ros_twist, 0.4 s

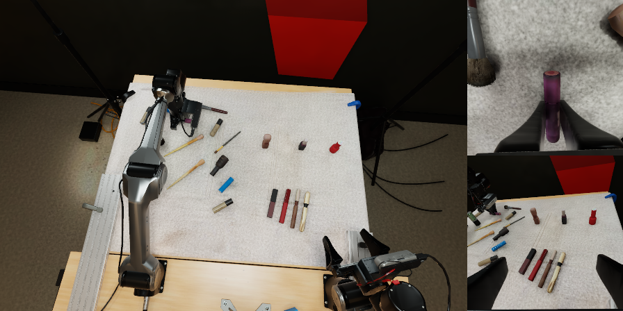R 135 -234 231, 86 29 -42, 25 -96 -16, 100. L 543 273 16, 6 0 -100, -99 10 -6, 15. Camera 80 47 904, 35 2 -94, 8 -100 1

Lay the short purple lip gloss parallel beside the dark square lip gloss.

right_twist: {linear: {x: 0.000, y: 0.000, z: 0.000}, angular: {x: 0.00, y: 0.00, z: 0.00}}
right_gripper: {position: 0.100}
left_twist: {linear: {x: 0.003, y: 0.000, z: 0.008}, angular: {x: 0.00, y: -0.01, z: 0.00}}
left_gripper: {position: 0.000}
